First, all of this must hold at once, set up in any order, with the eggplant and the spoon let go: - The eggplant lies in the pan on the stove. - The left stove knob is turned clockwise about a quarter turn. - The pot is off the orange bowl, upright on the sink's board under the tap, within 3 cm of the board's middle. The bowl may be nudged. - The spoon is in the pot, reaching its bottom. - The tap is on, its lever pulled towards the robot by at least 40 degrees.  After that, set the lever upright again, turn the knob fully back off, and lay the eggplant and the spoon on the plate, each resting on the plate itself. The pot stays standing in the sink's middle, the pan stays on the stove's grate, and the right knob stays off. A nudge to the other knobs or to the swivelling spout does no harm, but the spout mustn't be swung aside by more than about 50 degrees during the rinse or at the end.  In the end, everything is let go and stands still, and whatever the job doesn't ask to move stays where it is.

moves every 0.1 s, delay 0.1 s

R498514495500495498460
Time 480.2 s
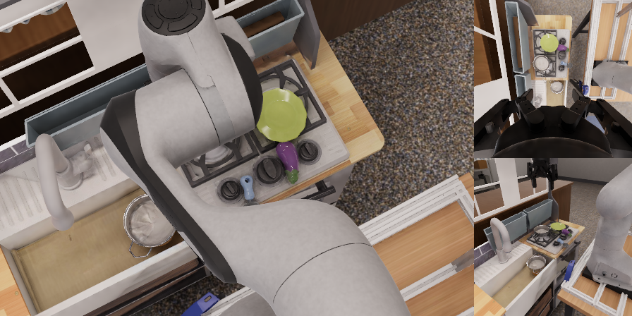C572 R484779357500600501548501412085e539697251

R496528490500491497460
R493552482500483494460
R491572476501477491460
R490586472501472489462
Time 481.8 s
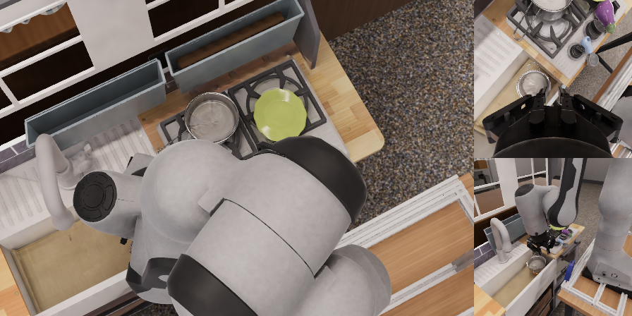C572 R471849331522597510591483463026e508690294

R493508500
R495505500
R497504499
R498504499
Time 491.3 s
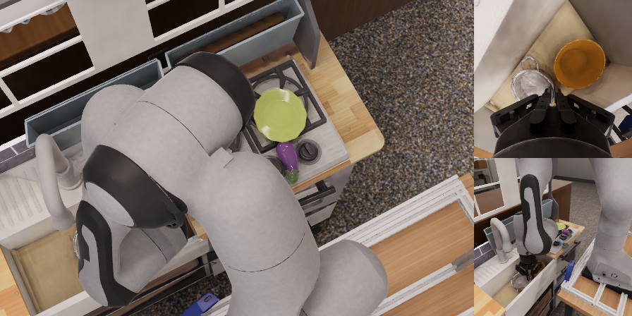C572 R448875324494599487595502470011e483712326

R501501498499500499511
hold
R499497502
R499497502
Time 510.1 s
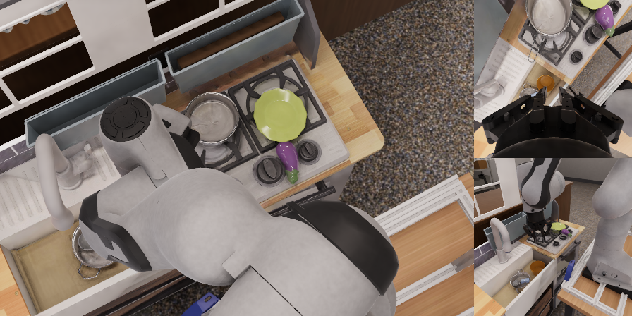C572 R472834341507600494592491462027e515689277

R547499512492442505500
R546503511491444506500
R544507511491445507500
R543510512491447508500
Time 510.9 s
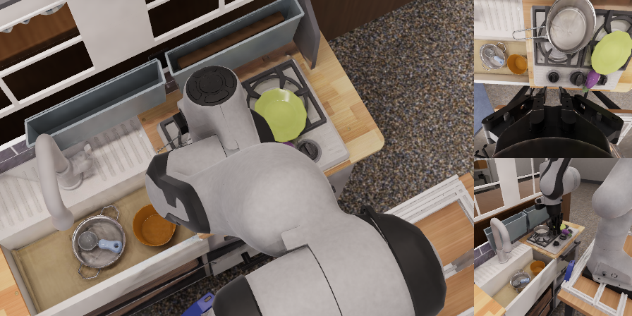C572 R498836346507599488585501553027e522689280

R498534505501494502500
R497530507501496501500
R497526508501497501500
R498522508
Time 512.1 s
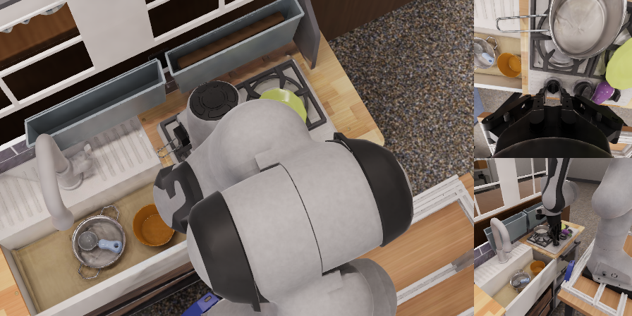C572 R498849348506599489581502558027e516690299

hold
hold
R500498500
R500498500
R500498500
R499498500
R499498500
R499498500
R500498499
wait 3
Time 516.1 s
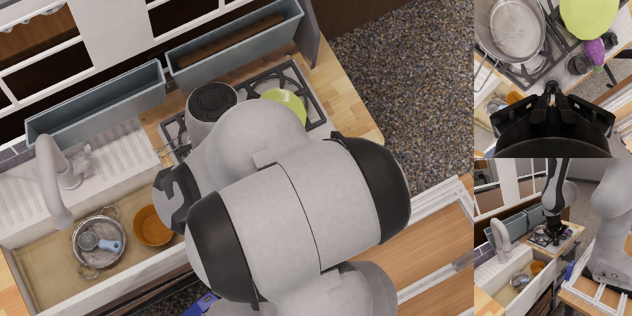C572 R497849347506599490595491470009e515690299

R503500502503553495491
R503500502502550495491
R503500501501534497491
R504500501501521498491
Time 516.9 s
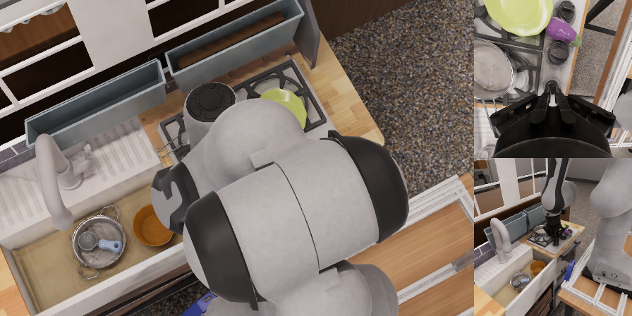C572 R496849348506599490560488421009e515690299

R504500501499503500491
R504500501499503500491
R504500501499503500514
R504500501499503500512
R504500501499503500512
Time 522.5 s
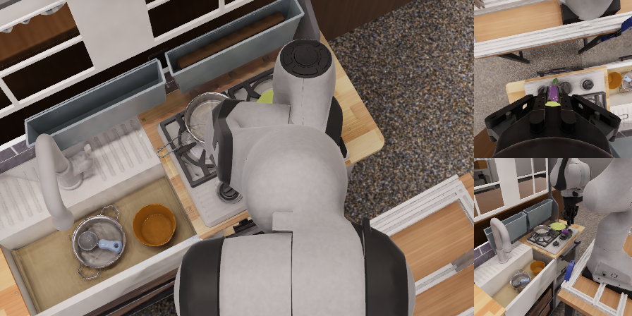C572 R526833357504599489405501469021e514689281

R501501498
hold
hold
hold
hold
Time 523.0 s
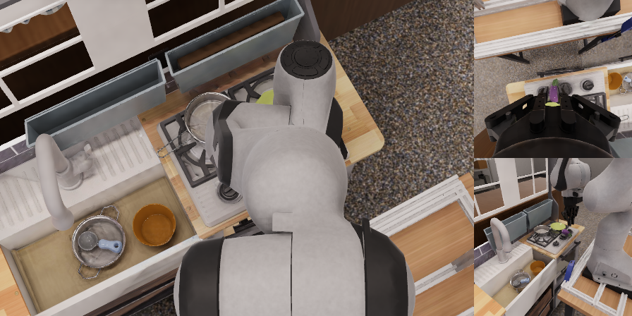C572 R526833357504599489405501469021e514689281

hold
R495505509504497509519
R490510518508493517519
R489525518508494517517
R491540513505495512509
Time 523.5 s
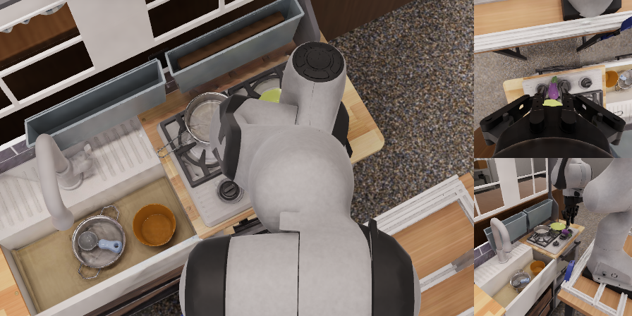C572 R525833359496600493406494467036e516689282

R493544507501497506500
R494543504499498503500
R495536504
R496529507
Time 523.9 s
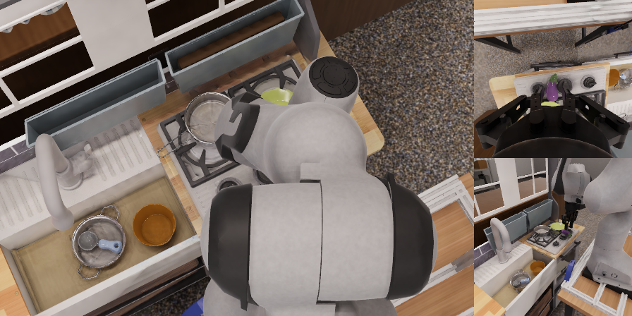C572 R524843360491599496407490464041e520689294

R496520508
R497514508
R497509508
R497506508
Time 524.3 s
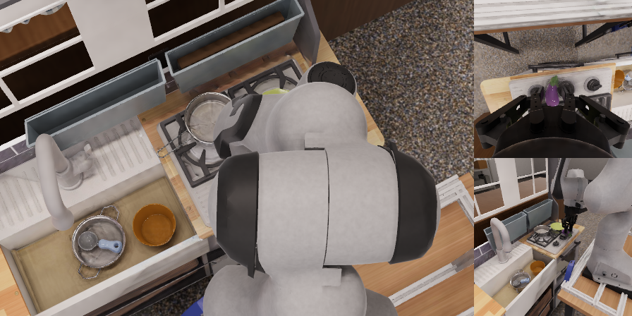C572 R524847360490599495407489464041e522690302

R497505507
R497505507
R498505505
R498505504
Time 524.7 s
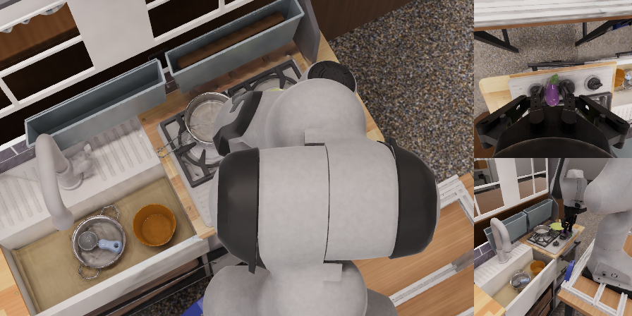C572 R524848361489599495407489464041e522691303

R499503502
hold
hold
hold
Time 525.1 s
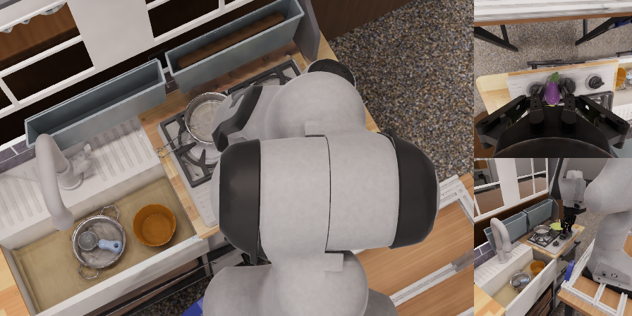C572 R523849362489599496408488464041e522691305

R501500498
R501500498
R501500498500500500460
R502499498500500500460
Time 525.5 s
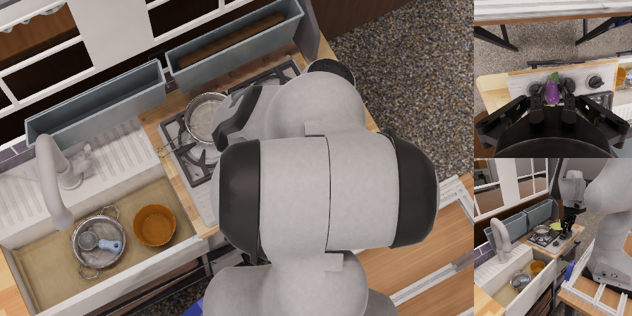C572 R523849362489599496408488464040e522691305

R501499498500500500461
R500499498500500500470
R500499498500500500472
R500499498500500500472
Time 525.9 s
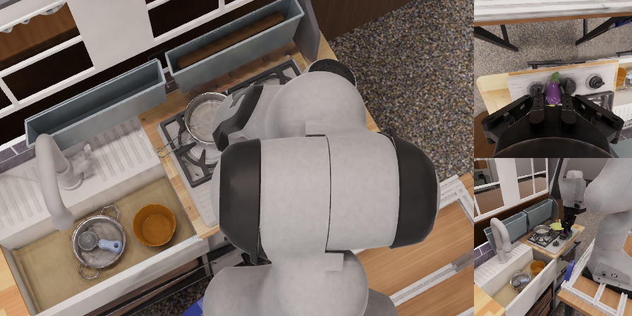C572 R524849362489599496408488464028e522691304

R500499498500500500472
hold
R500487498
R500474499
R492458503
R484444509
R470446516502499497490
R459453522502498495490
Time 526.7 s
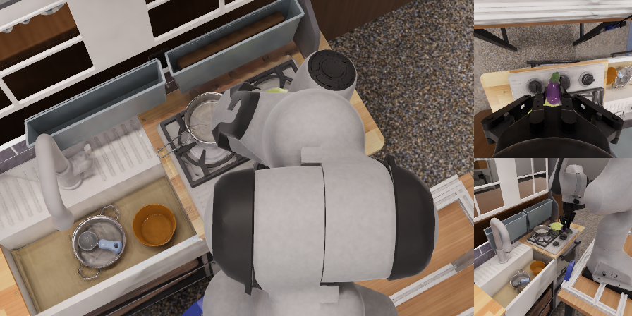C572 R521841363488599495408487463028e520689296

R449469526502496494490
R445482527502495493490
R444492529501495493490
R444497530500496493490
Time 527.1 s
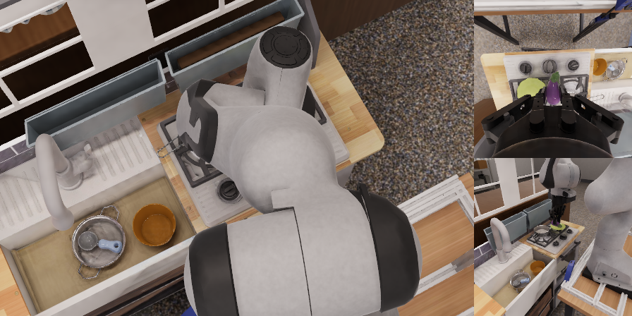C572 R507832369493600499410493458028e516689287

R447500531500497494490
R449501531500497494490
R464502524500498496490
R478502517
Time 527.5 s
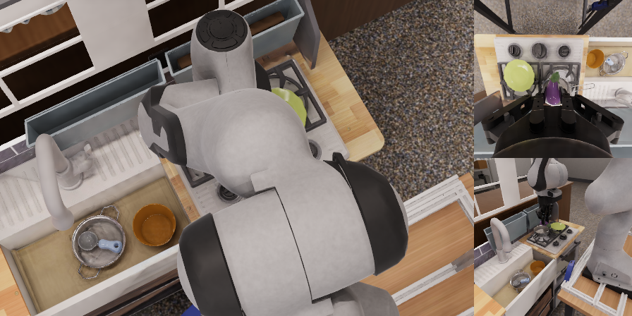C572 R492831376499600500412499453028e514689293

R491501511
R497500508
R498498507
R499498506
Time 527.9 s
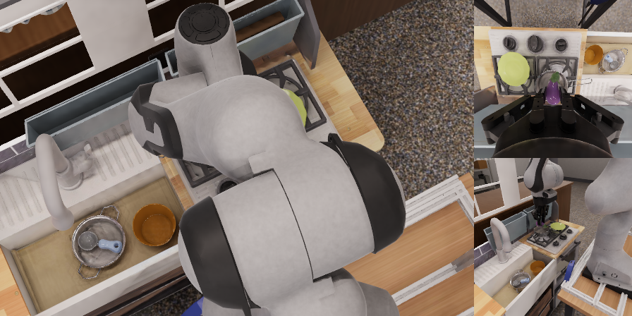C572 R488832378500600500412500452028e514690297

R500498504
hold
hold
hold
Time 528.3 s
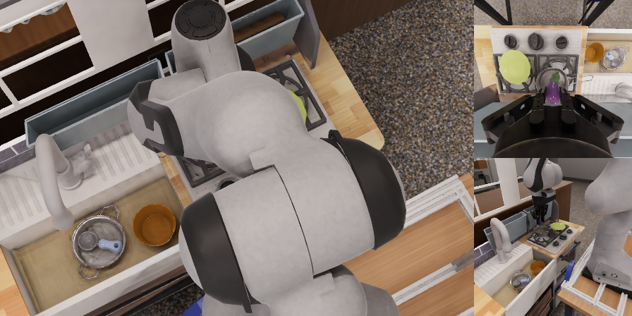C572 R488831379501600500412500453028e514690298

hold
hold
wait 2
R500509500
R500516500
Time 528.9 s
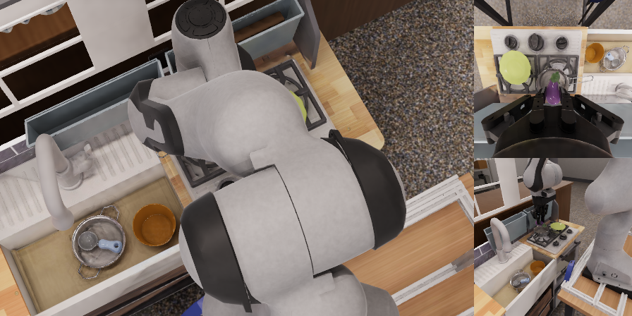C572 R488832379501600499412500453028e514690298

R500519500
R499521502
R498520503
R497517503
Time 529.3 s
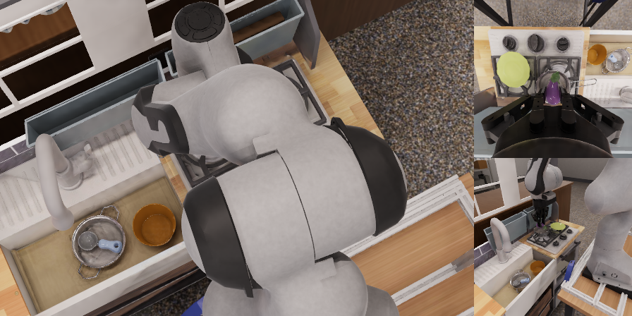C572 R489836378502600498412501452028e515691302

R497514504
R498512504
R498511505
R499511505
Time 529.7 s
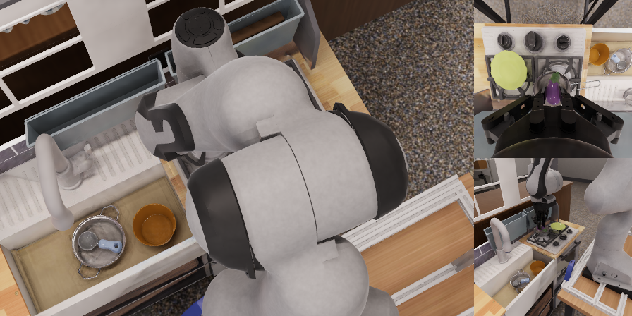C572 R488840378502600498412501452028e515692307

R499511504
R499509504
R499507504
R499504504
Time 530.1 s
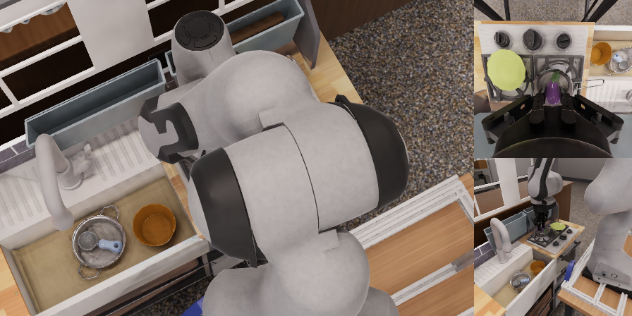C572 R488842378502600498412501452028e516693309

R500503504
R500502504
R500502504
R500502503
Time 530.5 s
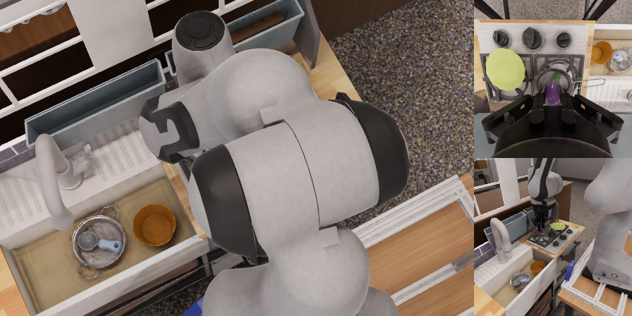C572 R488842379502600498412501453028e516693310

hold
hold
R499500498
R499499498
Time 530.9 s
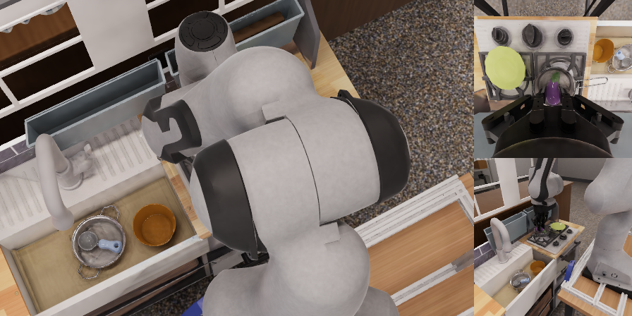C572 R488843380501600499412500453028e516693311

R499499498
R500499498
hold
R501499499
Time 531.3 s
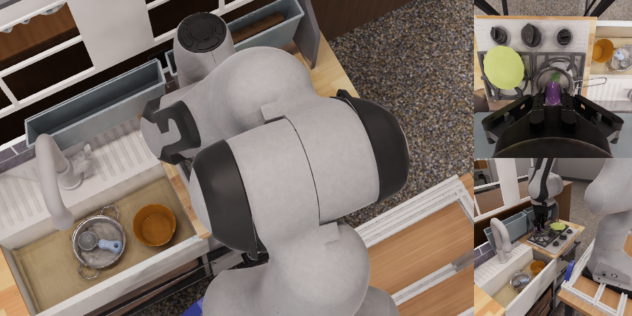C572 R488843379501600499412500453027e516693311

R501498499
R501498500
R501498500
R501498500
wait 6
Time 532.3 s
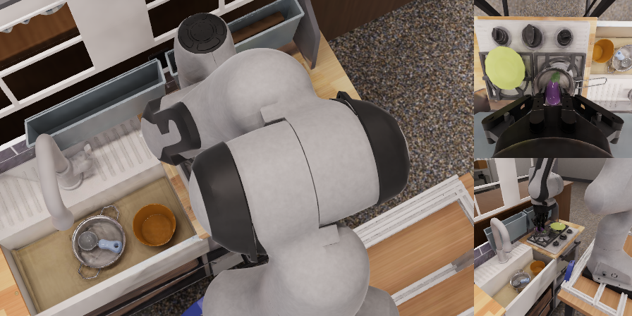C572 R488843379501600500412501453027e516693310

hold
R499500500499501500515
R499500500499501500515
R499500500499500500515
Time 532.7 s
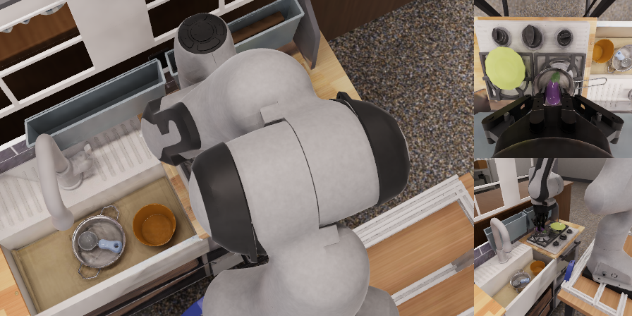C572 R488843379501600500412501453030e516693310

R499500500499500500509
hold
hold
hold
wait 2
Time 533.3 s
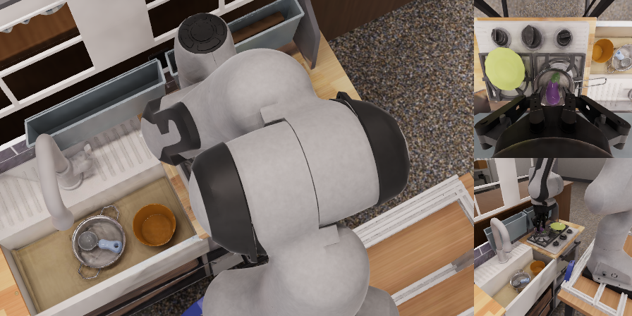C572 R488843379501600499412501453042e516693310

hold
hold
R500488500
R500477500
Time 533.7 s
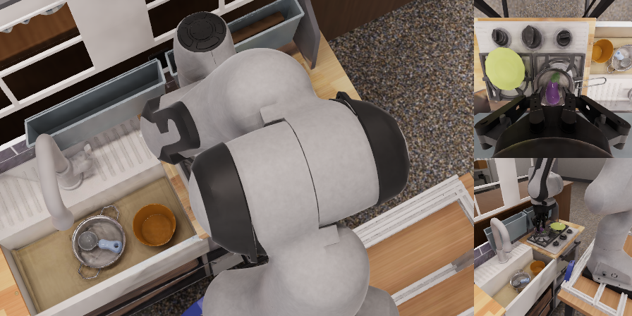C572 R488842379501600499411500453042e516693309

R495459494502499503500
R490444488504498504500
R475446475508492507500
R462453462512486509500
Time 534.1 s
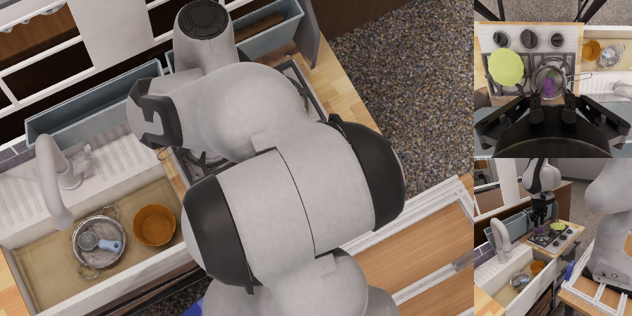C572 R484833379496600498411495454042e514691300

R452469451515480510500
R447482446517476510500
R448492456518476510500
R449498467518477509500
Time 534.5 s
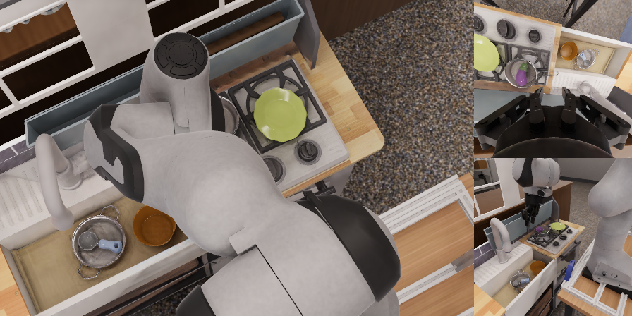C572 R465823365481598507423490437042e513689280

R453503484515481508500
R454507498512484507500
R459511508509488506500
R460514515507490505500
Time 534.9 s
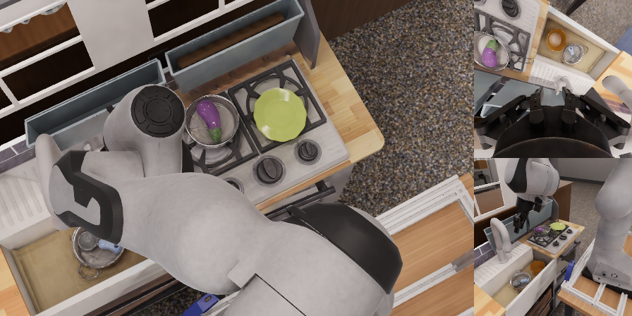C572 R448821356468594515438492422042e515689278

R474514517505494502500
R487513517503497500500
R498511515503499499500
R503508513503500498500
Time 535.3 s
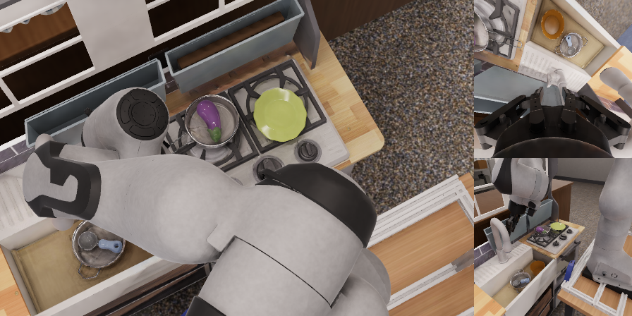C572 R439823357463592515445491417042e511689286

R505505511503500498500
R505504509503500498500
R504504507
R503503505
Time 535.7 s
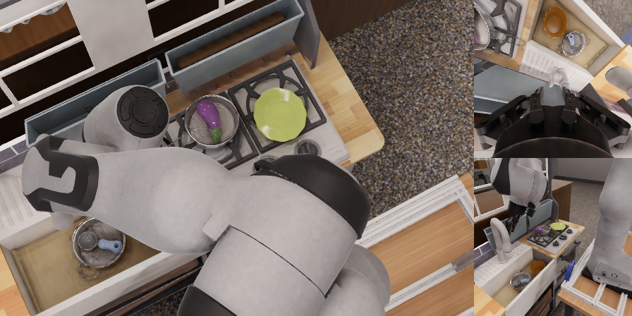C572 R439823359464592516444492417042e510689288

R501502503
hold
hold
hold
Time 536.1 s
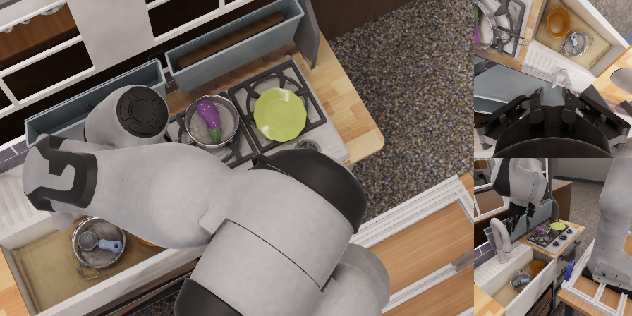C572 R439824360465592517445494417042e509690289

hold
hold
R497509500500501500482
R494518501500500500482
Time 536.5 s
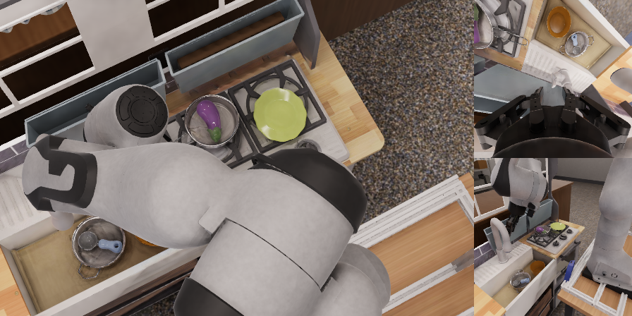C572 R439824360465592517445494417041e509690290

R491523502500500500484
R490526504499500500493
R489523503500499500500
R489518502501497500500
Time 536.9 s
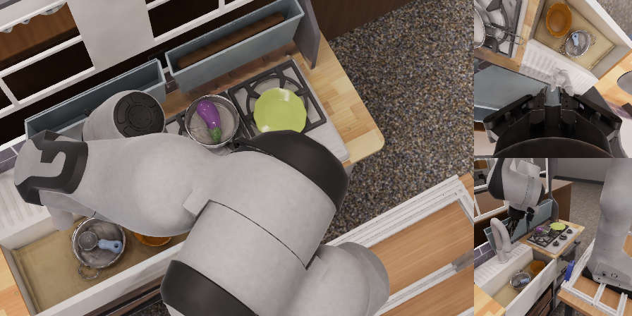C572 R438829360465592517445494417024e505691295

R488511499502495500500
R487505496502494499500
R490502494504490498500
R493500492505486497500
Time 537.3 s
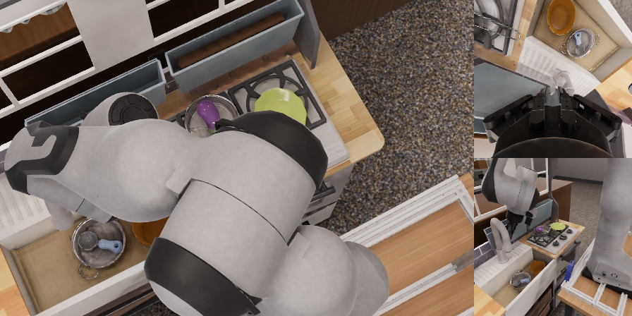C572 R436833360465592517449496414024e501693300

R498500491508479496500
R501500490509473494500
R504501488510469493500
R505500487510467493500
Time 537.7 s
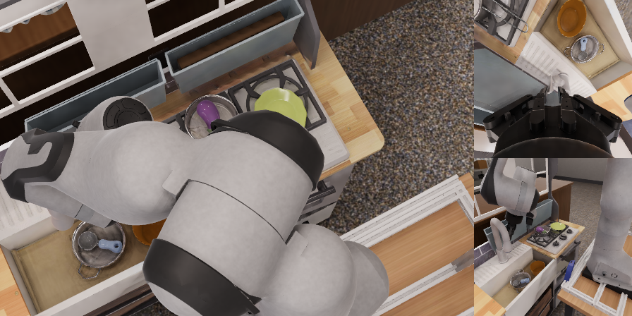C572 R435834359466593517467505406024e500693300

R505499488510468493500
R507498488509469493500
R509498488508471494500
R510498488506473494500
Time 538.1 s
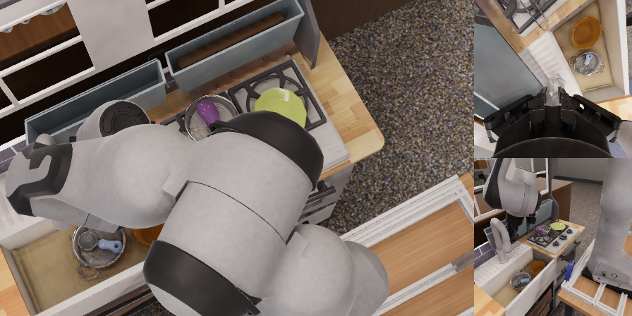C572 R436835357468593515498516401024e501693300

R512498488505474494500
R513498487504474494500
R514500485502478494500
R515502484499482494500
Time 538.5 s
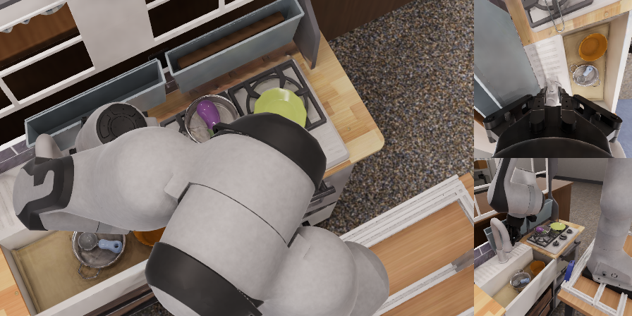C572 R437836355470594514524522405024e501693299

R516503483497486495500
R516504483496489495500
R514501487496494496500
R512499490497497498500
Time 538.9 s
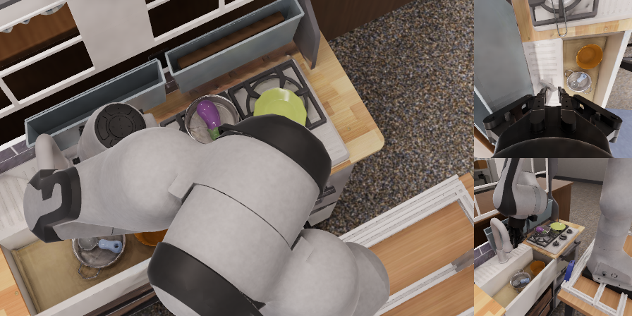C572 R439838352474596509539520410024e502692299

R510497493
R509496494
R508495494
R508495494
